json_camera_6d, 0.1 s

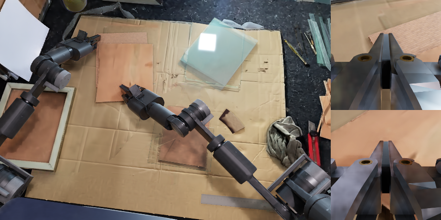R -145 -74 1087, -55 -37 75, 77 -58 28, 0. L -261 -274 1189, 32 -43 84, 92 35 -17, 0. Camera 975, 0 -44 -90
{"right": {"position": [-0.145, -0.074, 1.087], "rotation": [-0.335, -0.728, -0.598, 0.766, -0.580, 0.277], "gripper": 0.000}, "left": {"position": [-0.261, -0.274, 1.189], "rotation": [0.222, -0.833, -0.507, 0.921, 0.349, -0.170], "gripper": 0.000}}

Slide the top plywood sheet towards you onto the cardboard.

{"right": {"position": [-0.150, -0.063, 1.083], "rotation": [-0.339, -0.726, -0.599, 0.757, -0.588, 0.284], "gripper": 0.000}, "left": {"position": [-0.261, -0.274, 1.189], "rotation": [0.222, -0.833, -0.506, 0.922, 0.349, -0.170], "gripper": 0.000}}
